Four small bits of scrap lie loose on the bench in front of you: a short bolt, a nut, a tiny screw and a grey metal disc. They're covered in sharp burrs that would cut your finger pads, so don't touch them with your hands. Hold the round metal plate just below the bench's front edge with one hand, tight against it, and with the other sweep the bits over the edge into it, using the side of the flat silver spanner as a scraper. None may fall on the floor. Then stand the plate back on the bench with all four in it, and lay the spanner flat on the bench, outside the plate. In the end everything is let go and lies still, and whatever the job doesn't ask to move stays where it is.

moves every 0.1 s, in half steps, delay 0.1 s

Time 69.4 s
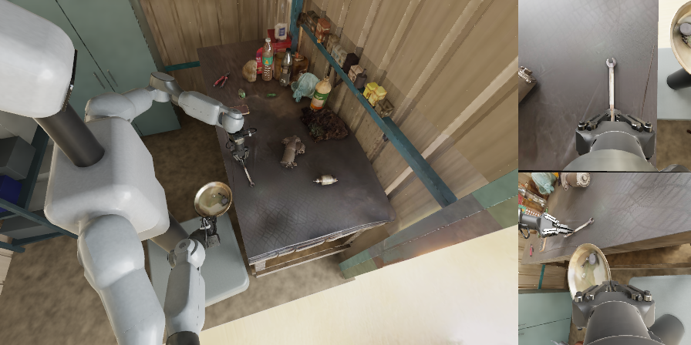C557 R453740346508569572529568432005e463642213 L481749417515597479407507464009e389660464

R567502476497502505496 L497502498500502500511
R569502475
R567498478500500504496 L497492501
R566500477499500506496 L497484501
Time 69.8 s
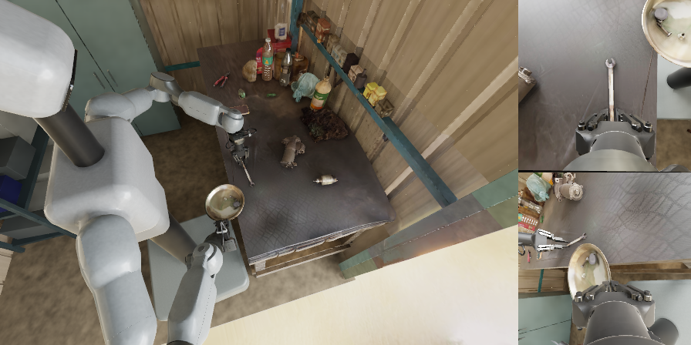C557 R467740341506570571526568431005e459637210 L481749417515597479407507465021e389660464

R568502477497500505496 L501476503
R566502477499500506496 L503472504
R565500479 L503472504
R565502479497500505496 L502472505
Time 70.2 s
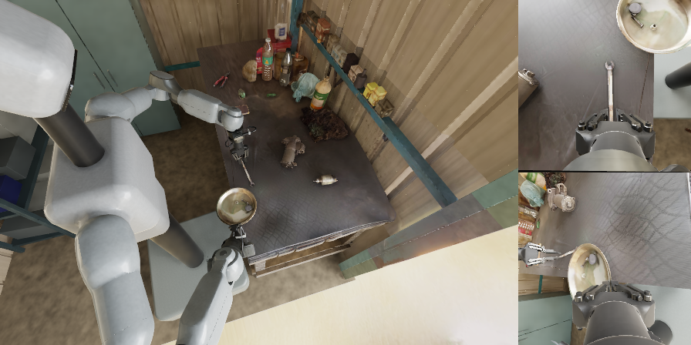C557 R481740337503571571524568431005e458635209 L480745417515597479406507465021e389658465

R562502480499500506496 L500472509
R565500482500500504496 L499470511
R562504480499500506496 L499468511500498500506
R561502482499500506496 L500468512500498500506
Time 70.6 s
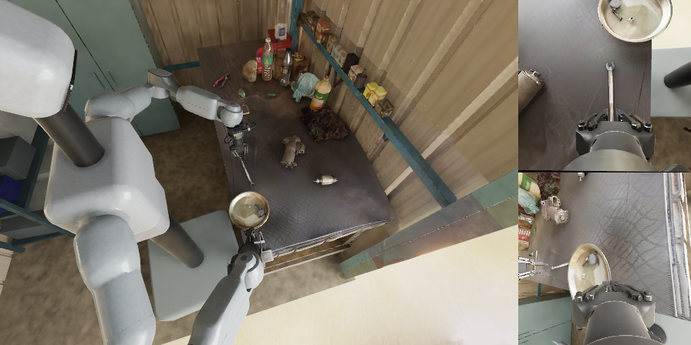C557 R495740332502572570522568430005e459635210 L480739418515597479406507465021e388656466

R560502483499500506496 L499468513500500500506
R560502483499500506496 L498468515
R562502484499500506496 L499468513
R559502485499500506496 L499470513
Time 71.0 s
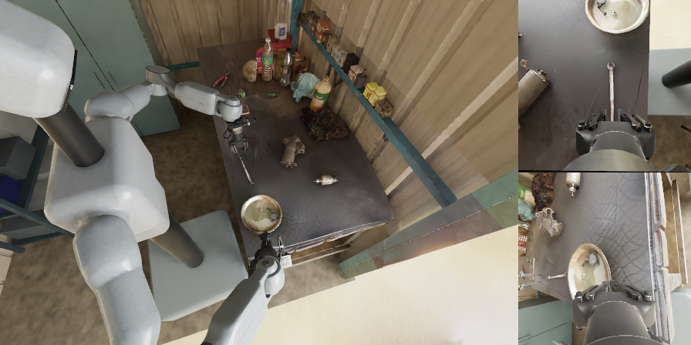C557 R509740327499573569519568429005e463636213 L479734420514597479407506465028e387654467

R533502494e526492519 L500480509
R525504496499498506496e526490519 L500490504
R523506492499496506496
R530506492500500504496
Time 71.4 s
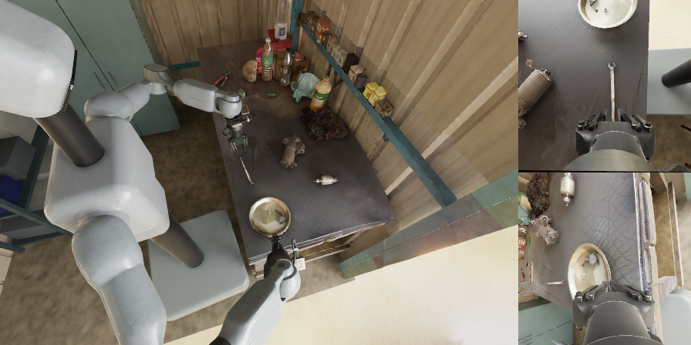C557 R518740325497573568518568428005e468635216 L479731422514597479407506465028e386652467

R509508496 Le502484505
R502510501 Le502482505
R499514502
R499520497e521490516
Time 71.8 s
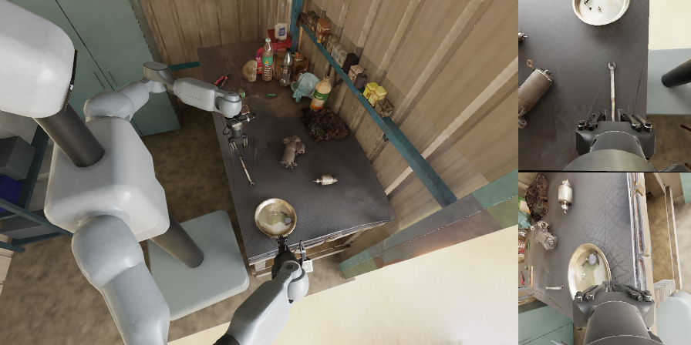C557 R524741324498573568517568428005e470635218 L479730422515597479407507465028e387650468

R492518498e519486515
R491514500
R491512504
R487516502
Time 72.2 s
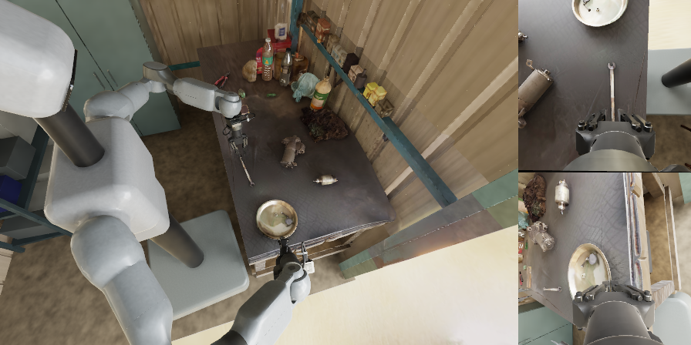C557 R525743323498573568517568428005e473634220 L479730422514597479407506465028e387650468

R486518501 Le503486504
R484520500e514492512 Le503484504
R484516500e514488512
R487508499
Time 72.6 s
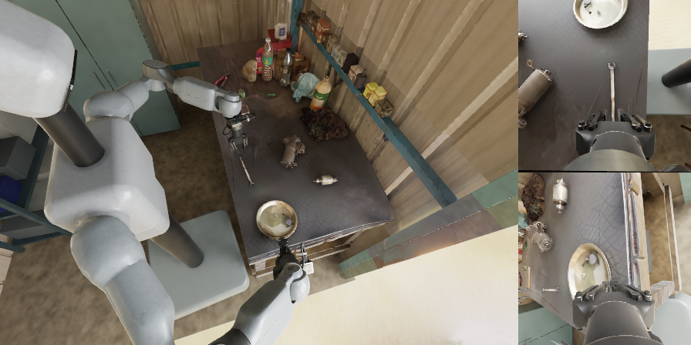C557 R525746323497573568517568428005e474634221 L479730422515597479407507465028e387648468

R490504501
R490506501
R488506500
R490504501
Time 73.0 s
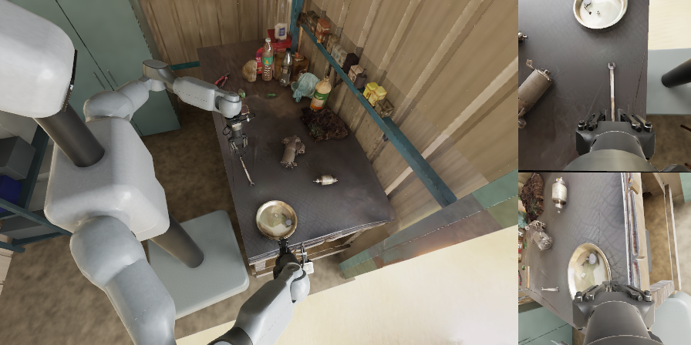C557 R524746324497573568517568428005e475633222 L479730422514597479407506465028e387648468

R491504500
R491504500
R494504499
R497502498
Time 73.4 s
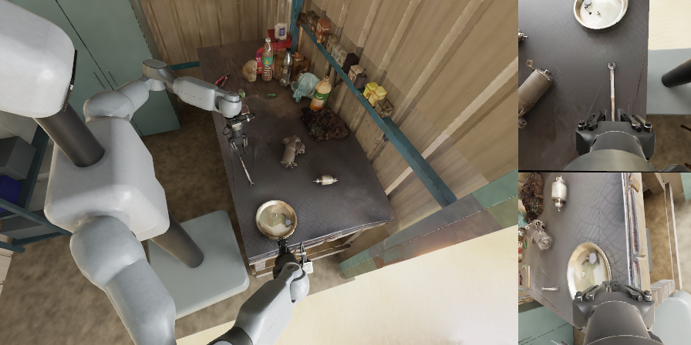C557 R524746324497573568516568428005e475633222 L479730422515597479407507465028e387648468

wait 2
R499500497500500500514
R498498495500500500514
R502496497500500500511
R505494498
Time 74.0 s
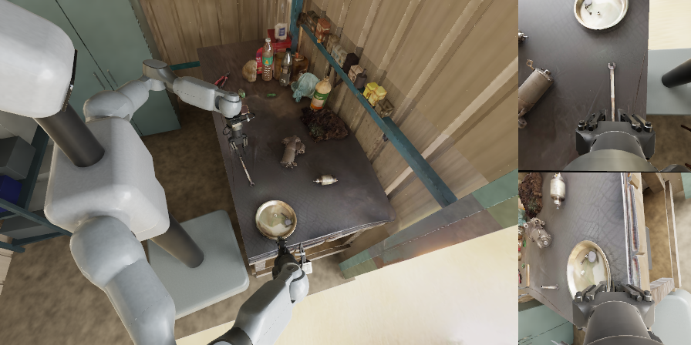C557 R522746323495573568516568428016e474633222 L479730422515597479407507465028e387648468

R509484489
R510472478
R510460474e480474482
R512456475e480472482
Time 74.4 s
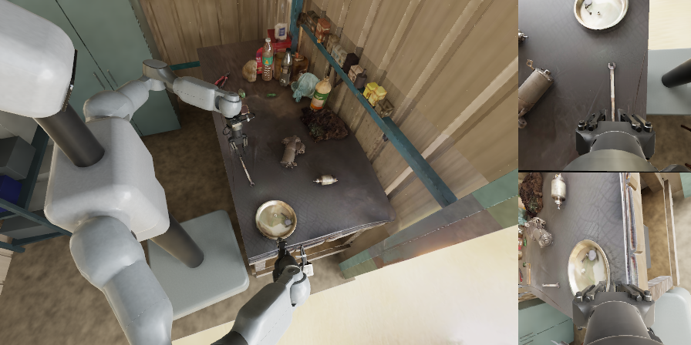C557 R522744320495573568516568428018e473631220 L479730422515597479407507465028e387648468

R512446479501500498508
R513440482502502497508
R513436485502502497512
R511436485501502498508e497424505
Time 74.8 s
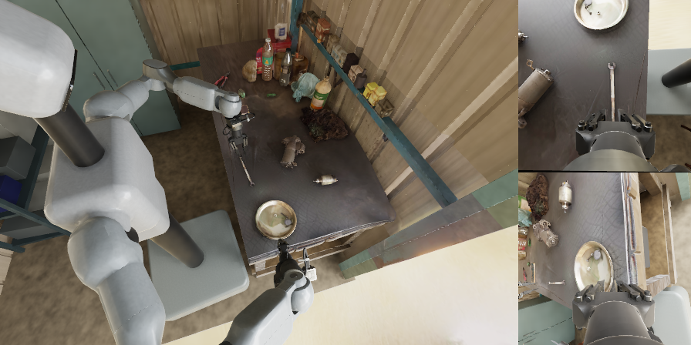C557 R522734316494573568516568428025e469625217 L479730422515597479407507465028e387648468

R515454494500500496505
R515476502
R508492502
R505496503
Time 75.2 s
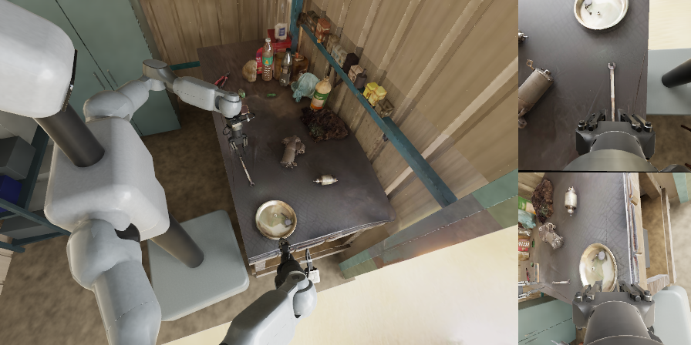C557 R523728314495573568516568428031e469617217 L479730422515597479407507465028e387648468

R505496503
R503496502
R503496502
hold
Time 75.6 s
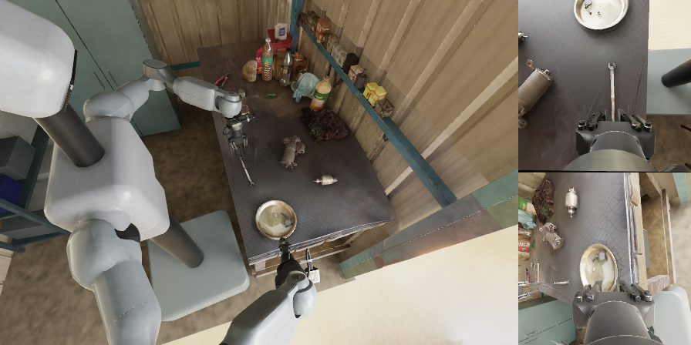C557 R524728314496573568516568428031e469617217 L479730422515597479407507465028e387648468

hold
hold
hold
hold
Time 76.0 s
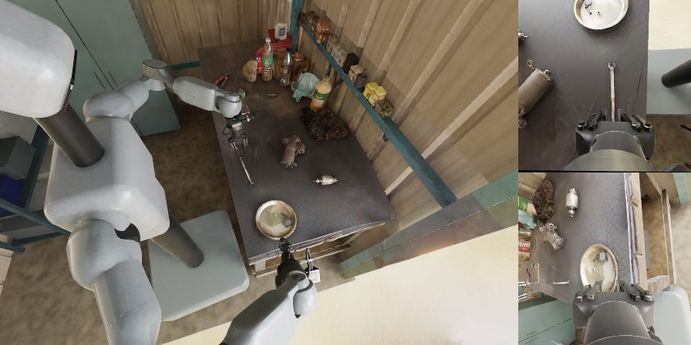C557 R524727314496573568516568428031e469617217 L479730422515597479407507465028e387648468

hold
hold
hold
hold
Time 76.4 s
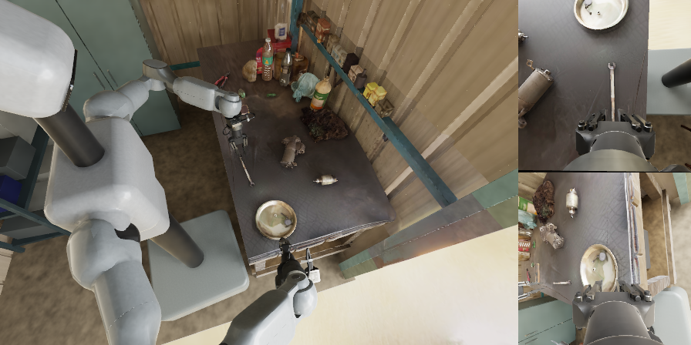C557 R524727314496573568516568428031e469617217 L479730422515597479407507465028e387648468

hold
hold
hold
hold
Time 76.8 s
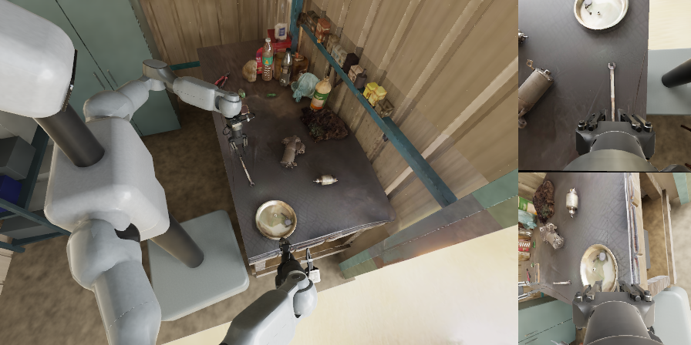C557 R524727314496573568516568428031e469617217 L479730422515597479407507465028e387648468

done
